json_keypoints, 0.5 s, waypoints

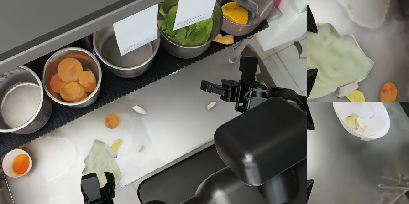R 336 -156 89, 62 14 -77, -28 -88 -38, 79. L 222 360 19, 59 -7 -81, -16 -99 -3, 56. Camera 105 194 1273, 21 -11 -97, -45 -89 0
{"right": {"points": [261.3, -172.7, 181.3, 349.8, -112.7, 107.7, 322.3, -199.9, 70.0]}, "left": {"points": [151.3, 368.9, 115.9, 215.5, 323.1, 17.8, 227.8, 397.7, 20.2]}}

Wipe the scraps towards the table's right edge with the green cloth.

{"right": {"points": [225.6, -195.3, 177.9, 300.9, -127.2, 96.9, 292.2, -222.8, 69.7]}, "left": {"points": [146.3, 284.3, 113.1, 204.9, 241.7, 11.0, 213.1, 312.3, 11.0]}}
